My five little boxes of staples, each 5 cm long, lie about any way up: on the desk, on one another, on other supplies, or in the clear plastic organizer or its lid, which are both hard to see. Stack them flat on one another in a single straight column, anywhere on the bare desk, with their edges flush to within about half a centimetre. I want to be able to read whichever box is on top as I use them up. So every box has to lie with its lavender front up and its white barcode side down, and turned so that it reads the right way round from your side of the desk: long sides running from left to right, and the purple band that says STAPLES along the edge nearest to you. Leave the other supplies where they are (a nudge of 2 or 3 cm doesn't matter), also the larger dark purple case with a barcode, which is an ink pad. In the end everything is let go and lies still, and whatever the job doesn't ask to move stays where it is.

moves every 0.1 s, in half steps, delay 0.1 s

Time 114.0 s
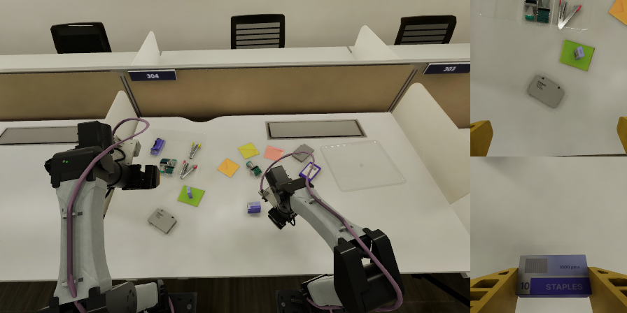C551 R541693339511597521577479561050 L430638342501589545600498502091

R439478546559530542490
R439474548559530542490
R438470550559530542490
R440466552561530542490
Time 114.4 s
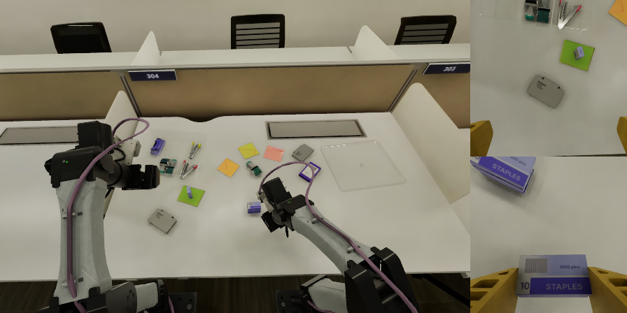C551 R533695339501592538585479548050 L430638342501589545600498502091

R442464552561532542490
R444460552563532542490
R444454554565534545490
R446450552565534547490
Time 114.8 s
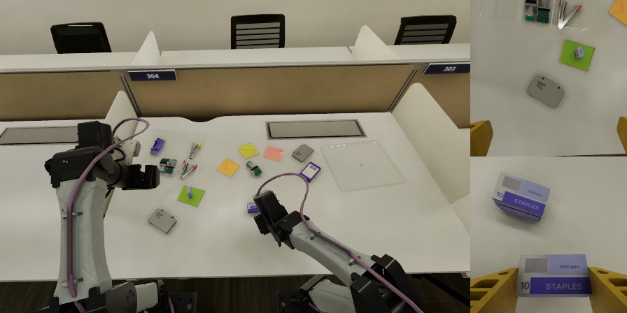C551 R527697340496583556592481535050 L430638342501589545600498502091

R446446552567536549490
R448442553567536549490
R459442549555528542490
R469452544546524537490
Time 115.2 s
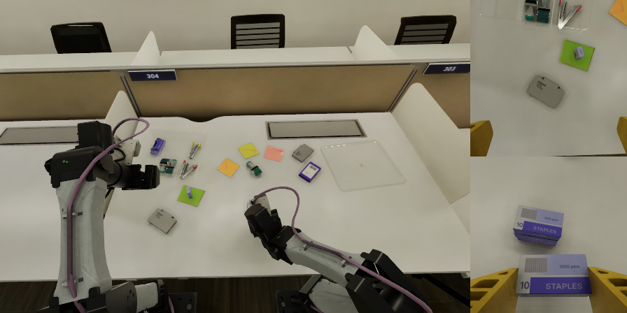C551 R520698342494569573597486522050 L430638342501589545600498502091

R475458540540520535490
R476470532534516530490
R478474527530514528490
R480470527528512526490
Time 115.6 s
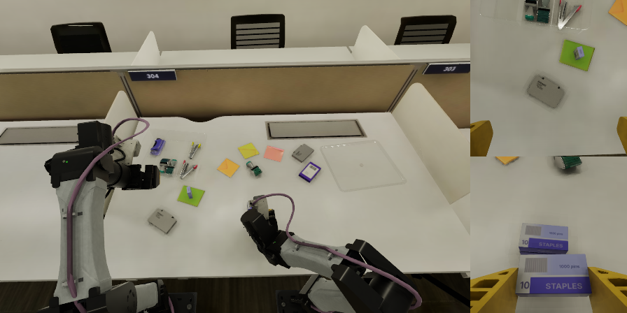C551 R518698345495560580599490514050 L430638342501589545600498502091

R482470525526510526490
R486474523522508524490
R487472519521506521490
R487468519519506519490
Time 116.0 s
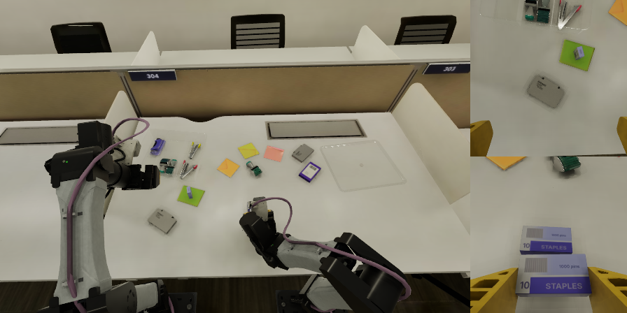C551 R517700346496557582599492511050 L430638342501589545600498502091

R487464519517506519490
R487464517517504519490
R489466517515504517490
R489466517515504517490
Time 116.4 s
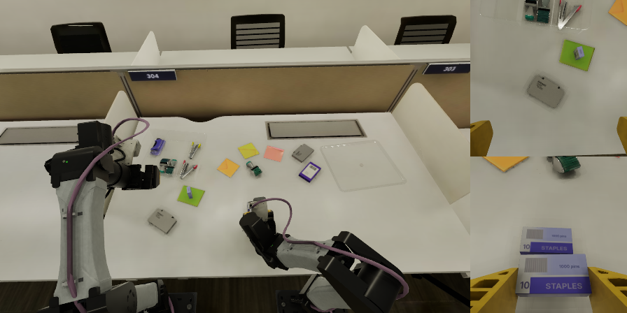C551 R517700346496556583599493510050 L430638342501589545600498502091

R489466515515504517490
R489466515515504517490
R489466515515504517490
R489466515515504517490
R489466515515504517490
R489468515515504515490
R491472511513502513490
R493478510509502511490
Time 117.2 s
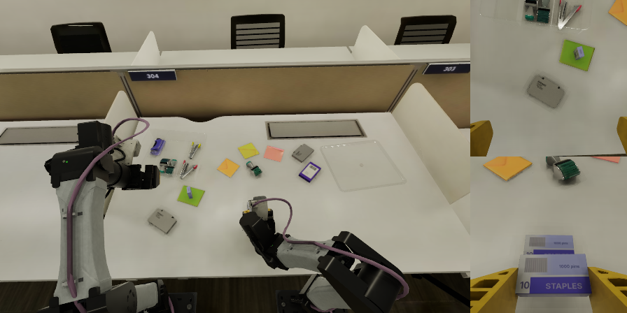C551 R516698347495553585600496509050 L430638342501589545600498502091

R494484506508500507490
R496486506506500506490
R496486506506500506490
R496488504504500504490
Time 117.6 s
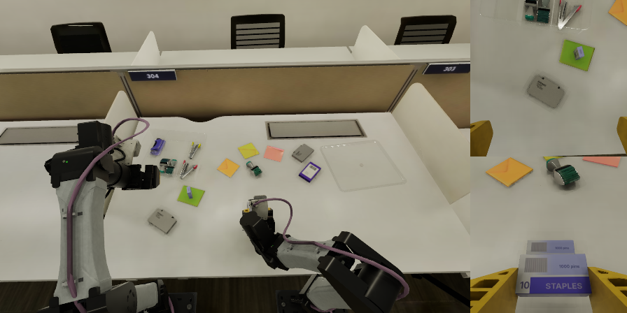C551 R516697348494552585600497508050 L430638342501589545600498502091

R496488504504500504490
R496488504504500504490
R496488504504500504490
R496488504504500504490
R496490504504500504490
R496492504
R498494504
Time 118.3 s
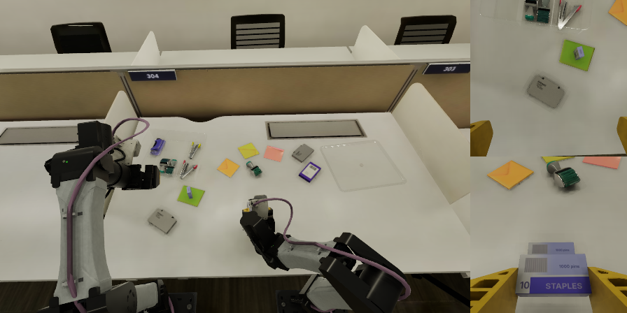C551 R516697348494551586600498508050 L430638342501589545600498502091

R498496502
R497498512
R497502522
R498508530
R496512534
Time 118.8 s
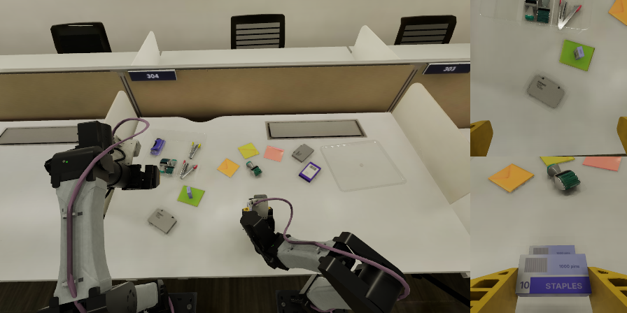C551 R516697349494550586600499507050 L430638342501589545600498502091

R490508533
R482500533504494502490
R480496525504494504490
R483500521504494502490
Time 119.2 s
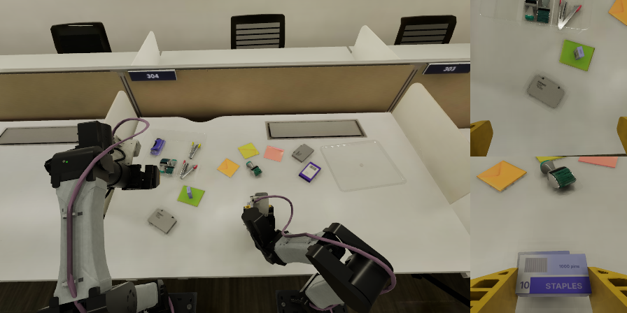C551 R517699352496551586600499506050 L430638342501589545600498502091

R487504519
R489508519
R489508515
R487506513
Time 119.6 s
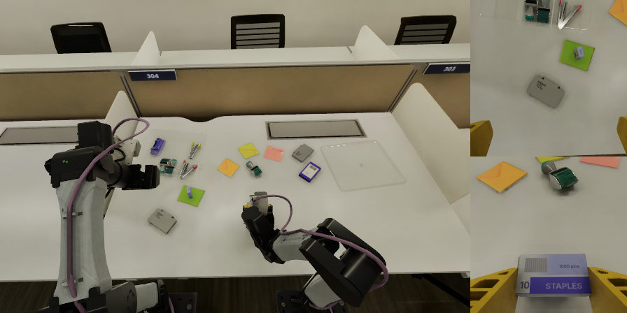C551 R517701353496550586600499506050 L430638342501589545600498502091

R487504511
R489502509
R489502507
R491502507
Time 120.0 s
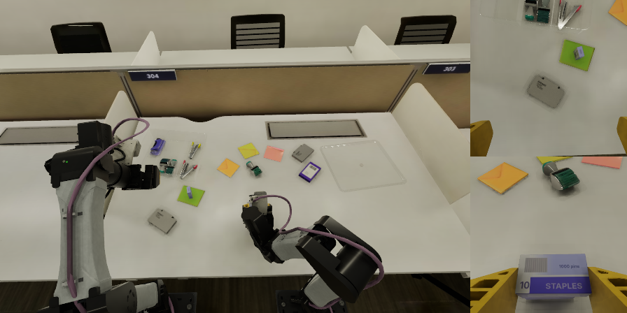C551 R516701354495549587600500506050 L430638342501589545600498502091

R491502507
R491504507
R492504505
R492504505
R492504505
R492504505
R492504505
R494502506
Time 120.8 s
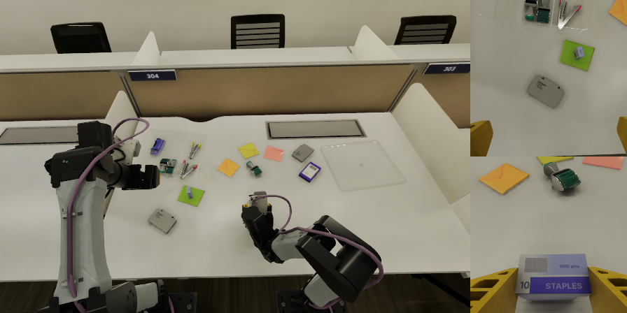C551 R516701354495549587600500507050 L430638342501589545600498502091

R496500506
R496498506
R496498504
R498498504
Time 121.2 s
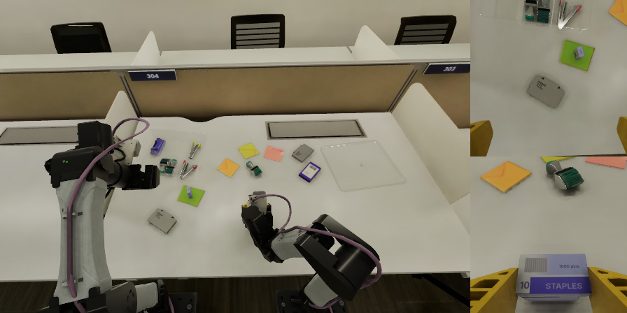C551 R515701355494550587600499508050 L430638342501589545600498502091

R498498504
hold
hold
hold
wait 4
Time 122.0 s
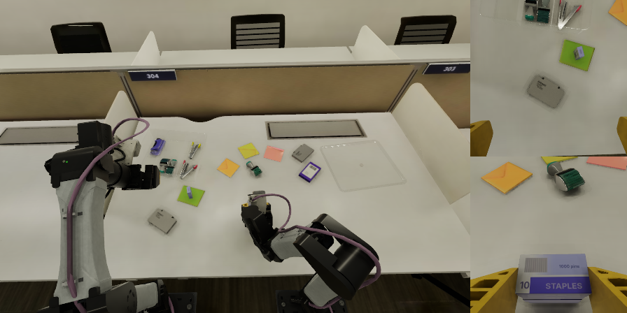C551 R515701355493549587600499508050 L430638342501589545600498502091

hold
R500500498500500500532
R500500500500500500532
R500500500500500500528
hold
